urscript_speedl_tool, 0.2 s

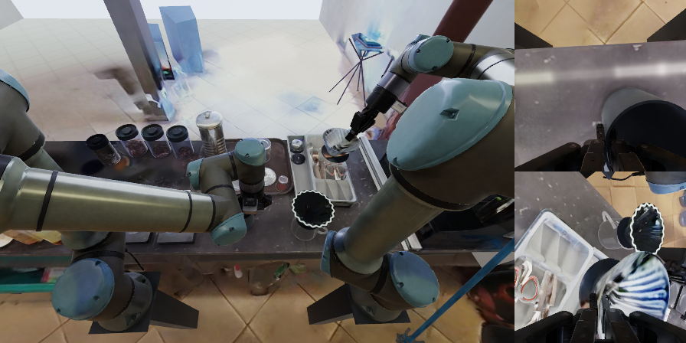R 330 492 553, -45 85 -28, -72 -53 -45, 6. L -7 677 365, 2 100 0, -100 2 5, 5. Camera 772, 1 78 63, 100 -1 0

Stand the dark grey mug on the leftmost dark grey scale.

speedl(in_tool([0.000, 0.000, 0.000, 0.00, 0.00, 0.00]), a=5) # right
rq_move(254) # right
speedl(in_tool([-0.001, -0.005, -0.013, 0.00, 0.00, 0.00]), a=5) # left
rq_move(255) # left
